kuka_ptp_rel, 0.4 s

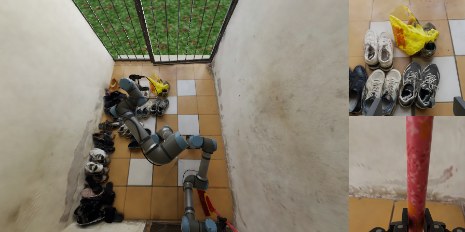R joints -101 22 -86 -2 -42 -117, -637 -424 357, 10 -80 -59, -99 -10 -4, 20. L joints -50 -66 -105 -78 74 35, 443 303 609, 47 -1 -89, 1 -100 2, 88. Camera -60 -2 1389, 31 1 -95, 1 -100 -1

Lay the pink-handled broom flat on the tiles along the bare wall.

R: PTP_REL {A1 -1.21, A2 -1.77, A3 -4.57, A4 3.70, A5 3.44, A6 3.41}
R: GRIP(0.0)
